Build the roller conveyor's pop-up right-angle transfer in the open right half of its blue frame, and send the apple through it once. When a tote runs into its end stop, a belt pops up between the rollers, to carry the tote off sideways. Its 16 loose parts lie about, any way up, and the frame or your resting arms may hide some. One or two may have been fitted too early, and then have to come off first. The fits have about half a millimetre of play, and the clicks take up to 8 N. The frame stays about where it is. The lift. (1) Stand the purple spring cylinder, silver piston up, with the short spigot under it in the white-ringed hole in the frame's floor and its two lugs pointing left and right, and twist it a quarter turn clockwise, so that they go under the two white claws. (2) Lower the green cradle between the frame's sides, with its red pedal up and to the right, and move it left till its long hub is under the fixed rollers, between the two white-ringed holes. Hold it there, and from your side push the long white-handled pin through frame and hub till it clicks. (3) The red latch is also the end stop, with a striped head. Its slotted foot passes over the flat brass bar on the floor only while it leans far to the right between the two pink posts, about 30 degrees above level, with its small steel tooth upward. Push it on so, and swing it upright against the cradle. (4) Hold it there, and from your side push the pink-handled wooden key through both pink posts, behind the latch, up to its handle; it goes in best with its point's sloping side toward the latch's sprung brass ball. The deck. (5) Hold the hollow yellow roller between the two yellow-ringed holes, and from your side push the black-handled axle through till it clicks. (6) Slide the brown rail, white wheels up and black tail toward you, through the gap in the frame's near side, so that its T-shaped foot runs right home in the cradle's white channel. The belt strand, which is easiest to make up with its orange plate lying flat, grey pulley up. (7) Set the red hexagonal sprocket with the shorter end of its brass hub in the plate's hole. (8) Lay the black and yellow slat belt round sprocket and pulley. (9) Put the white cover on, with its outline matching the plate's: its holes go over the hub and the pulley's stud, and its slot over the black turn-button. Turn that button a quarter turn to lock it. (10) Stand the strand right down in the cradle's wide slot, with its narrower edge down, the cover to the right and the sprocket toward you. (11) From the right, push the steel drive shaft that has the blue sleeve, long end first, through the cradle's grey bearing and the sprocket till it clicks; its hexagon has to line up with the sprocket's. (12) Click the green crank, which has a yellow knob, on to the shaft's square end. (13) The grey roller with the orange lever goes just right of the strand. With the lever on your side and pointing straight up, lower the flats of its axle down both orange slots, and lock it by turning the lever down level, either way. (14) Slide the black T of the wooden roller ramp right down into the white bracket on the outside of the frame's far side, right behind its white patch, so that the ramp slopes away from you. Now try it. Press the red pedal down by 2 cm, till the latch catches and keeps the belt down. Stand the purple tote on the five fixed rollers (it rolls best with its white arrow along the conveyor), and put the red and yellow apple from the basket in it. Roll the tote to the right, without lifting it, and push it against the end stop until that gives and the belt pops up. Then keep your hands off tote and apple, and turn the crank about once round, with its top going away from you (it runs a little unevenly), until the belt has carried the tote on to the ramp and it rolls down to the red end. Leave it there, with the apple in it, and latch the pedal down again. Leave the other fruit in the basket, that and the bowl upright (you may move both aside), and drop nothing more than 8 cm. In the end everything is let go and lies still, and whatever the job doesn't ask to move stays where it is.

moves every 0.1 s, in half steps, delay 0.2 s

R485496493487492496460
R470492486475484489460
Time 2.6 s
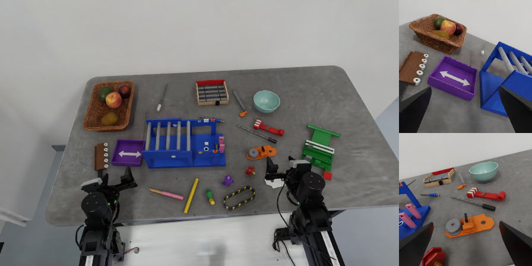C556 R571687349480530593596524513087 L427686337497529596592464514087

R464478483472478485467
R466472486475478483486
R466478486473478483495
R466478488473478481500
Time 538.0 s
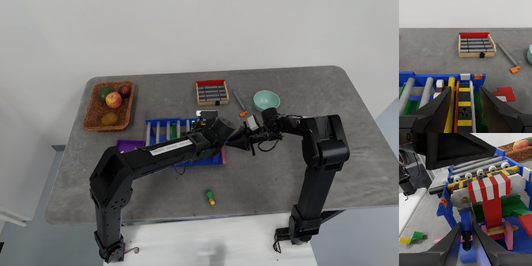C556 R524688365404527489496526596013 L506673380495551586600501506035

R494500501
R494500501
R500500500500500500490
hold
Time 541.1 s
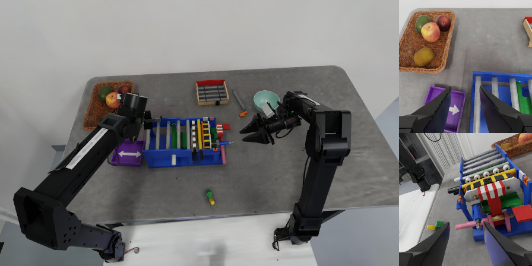C556 R538676364409535479492536593043 L443662375483572568598507517035

R486492475481492480500 L453504457491500496500
R481490470480490478500 L440500449491498496500
R487494479484494485500 L464502465492502497500
R487494479487496483500 L469504460492502497500
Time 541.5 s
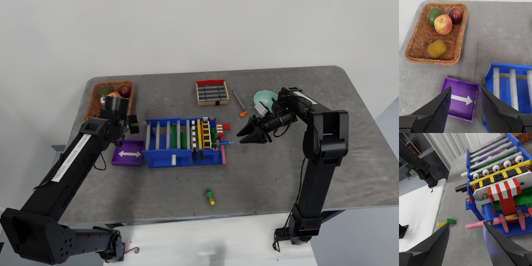C556 R535674360414541470491545589043 L433661368482575564598507519035

R486492477485496479500 L463504449491502494500
R481490472484494475500 L452502437491500494500
R487494479487496481500 L471502456492500497500
R489494480489498480500 L478506451493502495500
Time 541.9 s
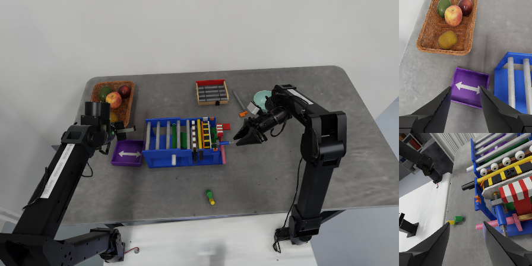C556 R531673356420547463493554584043 L424660360483577561598505520035

R488492477488498476500 L474506440493500493500
R483490472489496474500 L468504429493498493500
R489494480491498480500 L483506450495502495500
R489494480492502478500 L489508447497502493500
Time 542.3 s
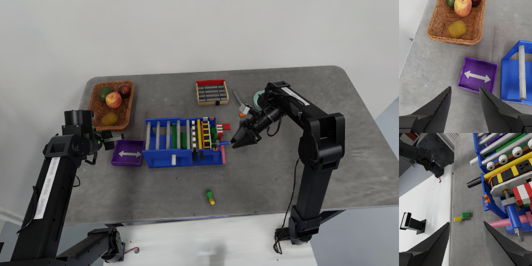C556 R528672352426553459497559581043 L419660351484579559598503522035

R488492477492502474500 L491508435497500491500
R482490474493502472500 L488506423498498489500
R489494484494502479500 L495506446497502491500
R487496479495506473500 L504506476499504496500
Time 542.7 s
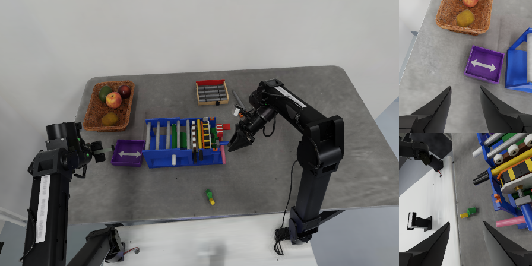C556 R525670347436562454506563577043 L413660338485581556597500525035

R483494469495508462500 L507504495
R477494461498512457500 L507502497
R480500466500516455500 L506502499
R483506471504520456500 L504502499
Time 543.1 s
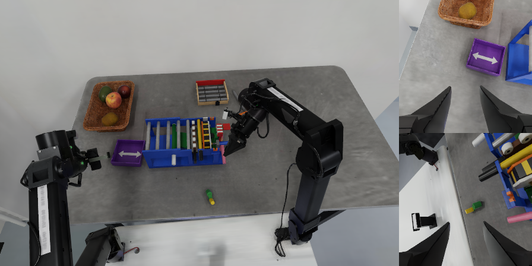C556 R521669342447571453520564575043 L413661334487582556597499525035

R485510473505522458500 L504502499
R484516477509526461500
R486524477511528461500
R487530481515530462500
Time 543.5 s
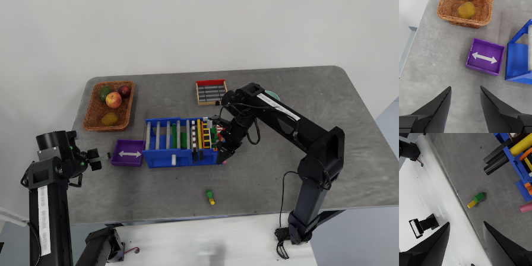C556 R517670335463584460542554573043 L413661334487582556597498525035

R489534484517530464500
R488538488520532469500
R488542488523534472500
R490544490529536477500
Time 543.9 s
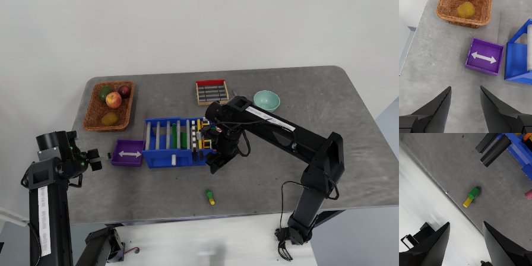C556 R514675329478593471564536568043 L413661334488582556597498524035

R489546492530536479500
R489546494531538483500
R491544496531536487500
R495528503523526494500
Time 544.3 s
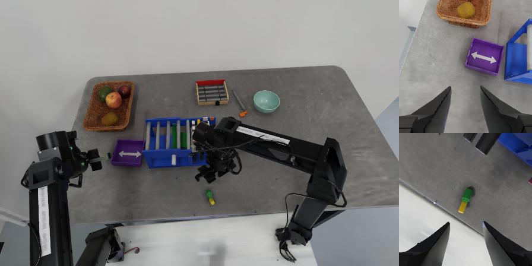C556 R511684324489599488580516558043 L413661334488582556597498524035

R495522505523524498500
R495520503525524498500
R496520499523522498500
R497514506518516499500
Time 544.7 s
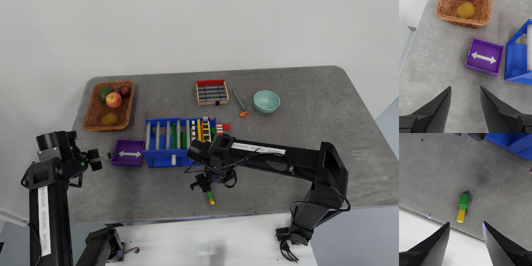C556 R510690322494600502588505547043 L413661334488582556597498524035

R499510506516516501500
R497508506518514503500
R497510504518514503500
R497510506518514503500
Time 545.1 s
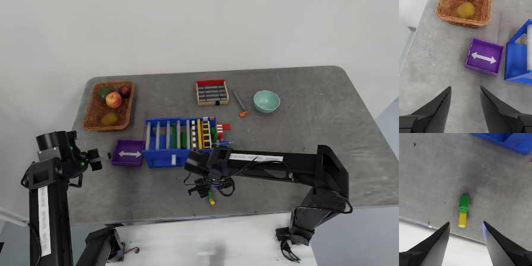C556 R510694320495599511592500539043 L413661334488582556597498524035

R499510504518516503500
R499504506516512503500
R500500510510508502500
R500496512508506499500
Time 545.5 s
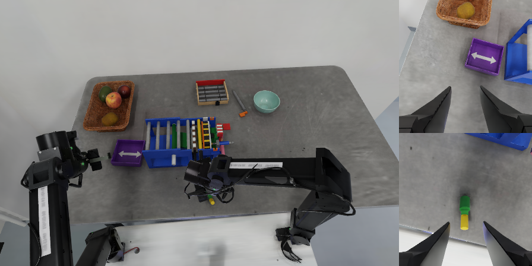C556 R509696319494598519595499533043 L413661334488582556597498524035

R502496511506504499500
R502498511506502499500
R500498510506502499500
R501498508
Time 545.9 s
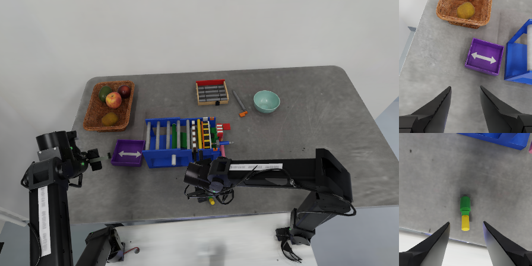C556 R509696319494598521595499530043 L413661334488582556597498524035

R501498506
hold
hold
hold
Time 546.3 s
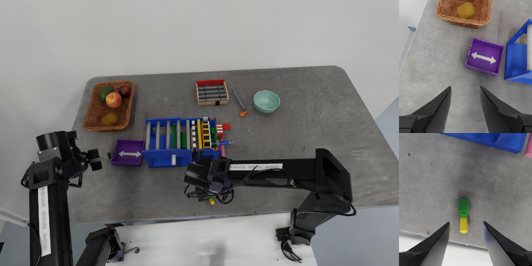C556 R510696320495597523595498530043 L413661334488582556597498524035

hold
R497516506
R494532509
R494544511502500502500
R494542509
R495528507
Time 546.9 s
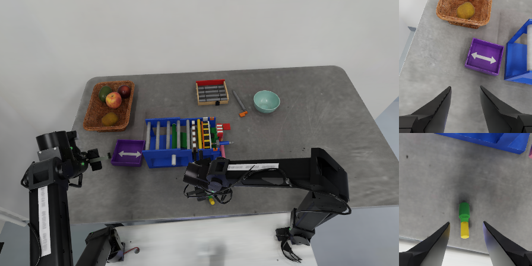C556 R509700321495597523596498529043 L413661334488582556597498524035

R497522506
R499522504
R501526504
R501522504
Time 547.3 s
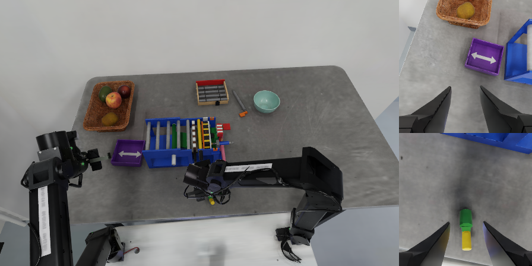C556 R508705323494597524596499528043 L413661334488582556597498524035

R502518502
R502518502
R502520502
R502520502
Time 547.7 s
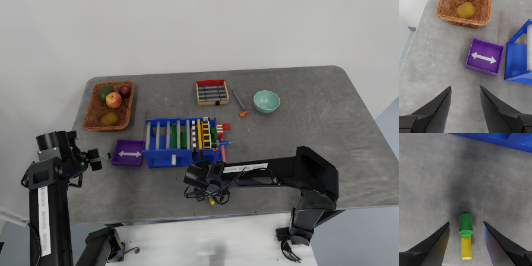C556 R508708324494597524596499528043 L413661334488582556597498524035

R502514498
R503508496
R503504496
R503504496
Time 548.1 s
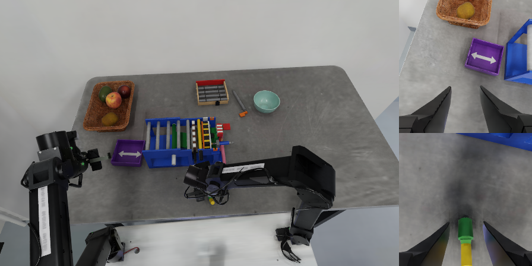C556 R507710324494597524596499528043 L413661334488582556597498524035

R503504496
R501504496
hold
R500502498500498500460
R500500498500498500460
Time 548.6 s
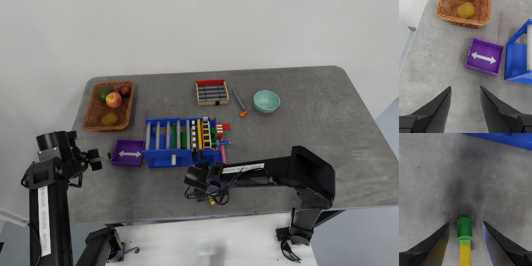C556 R508711324494597524596499529043 L413661334488582556597498524035

R500500500500500500472
R500500500500500500483
R498498500500500500483
R500500500500500500483
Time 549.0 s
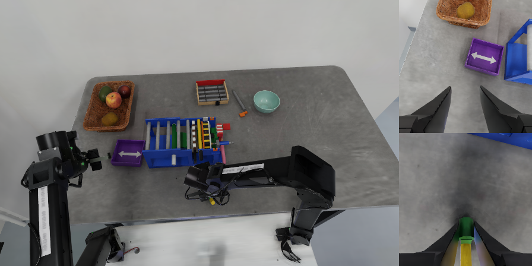C556 R508711324494597524596499530018 L413661334488582556597498524035

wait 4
R500476500
R500450500
R491418503
R483400503
R487388504
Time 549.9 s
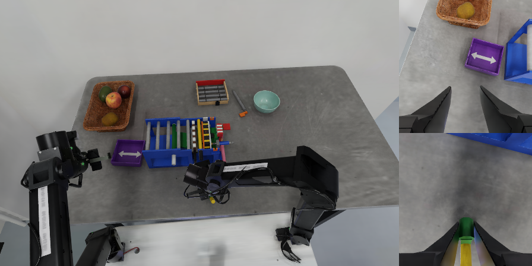C556 R507705324494597524595498530018 L413661334488582556597498524035

R497384504498498498490
R514392511492488499490
R525402519486476499490
R528436525483466503490
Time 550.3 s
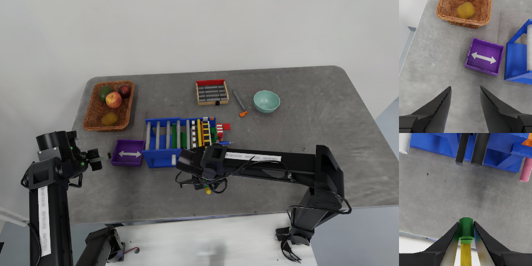C556 R504687325492597524595500530018 L413661334488582556597498524035

R526464527482460507490
R519484528484458511490
R513488531489456516490
R508490532494456521490
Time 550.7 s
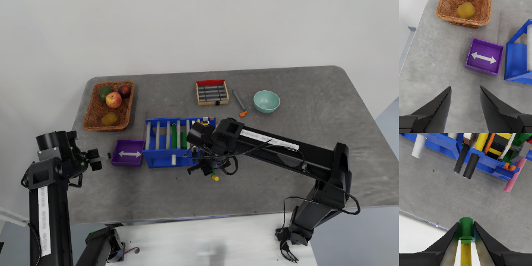C556 R508674330488598513589505545018 L413661334488582556597498524035

R508494532496456524490
R508498532500456524490
R508498534503458527490
R508494534509460530490
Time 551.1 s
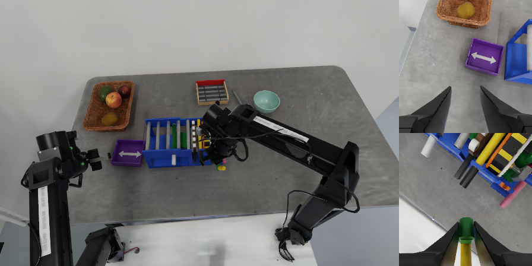C556 R512673338474596501573519566018 L413661334488582556597498524035

R508492534511460530490
R508492534515462531490
R508492534519462532490
R512490533521464530490
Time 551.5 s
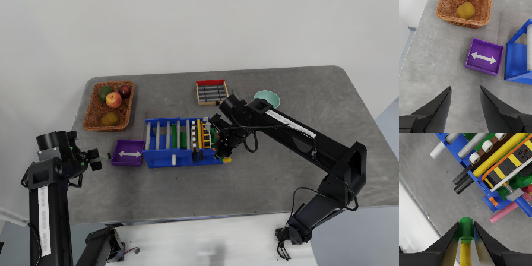C556 R516673345459591496553527581018 L413661334488582556597498524035

R512488533525466531490
R515486531527468531490
R515484529529468532490
R517484529531470530490
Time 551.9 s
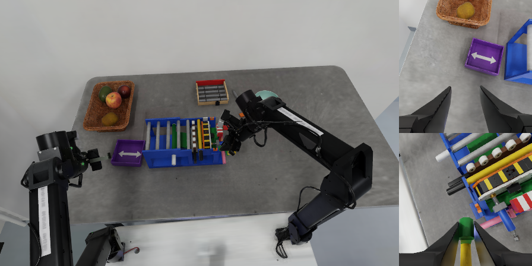C556 R520673351445583498532524592018 L413661334488582556597498524035

R521484528532470528490
R524484527534472526490
R524484523536474527490
R527484521538476525490
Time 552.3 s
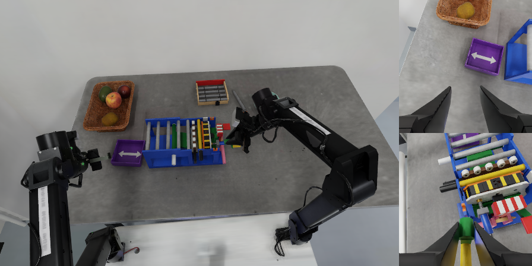C556 R525672357433574501514511598018 L413661334488582556597498524035

R527482521540478524490
R529482519540480524490
R533484518543480522490
R538488517543482520490
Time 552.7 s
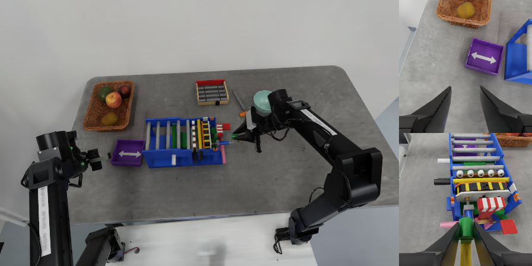C556 R531671362423564508502490599018 L413661334488582556597498524035

R540490513543482520490
R547504509542484518490
R554520504540488515490
R535516500526492511490
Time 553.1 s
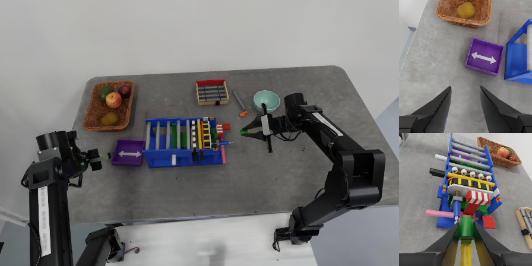C556 R540671366416553516496465594018 L413661334488582556597498524035

R515528497515494507490
R503544492507494507490
R507558493501498506490
R505536497503498505490
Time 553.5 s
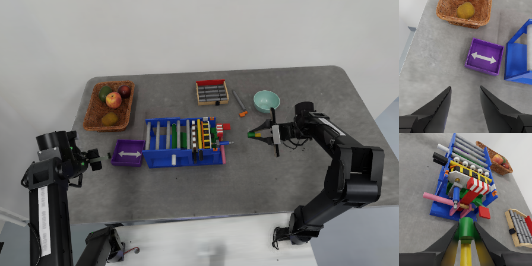C556 R547678366414547519494453588018 L413661334488582556597498524035

R486516501505498505490
R471508503503498507490
R467506502501500506490
R475504504
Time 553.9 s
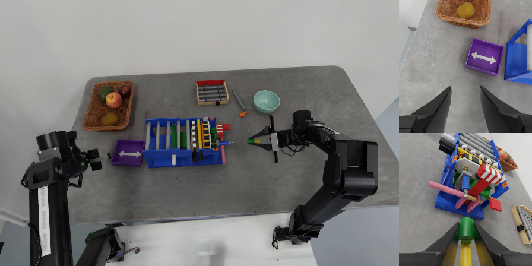C556 R546686366414547519493451587018 L413661334488582556597498524035

R481502503
R483502503
R484504501
R484504501
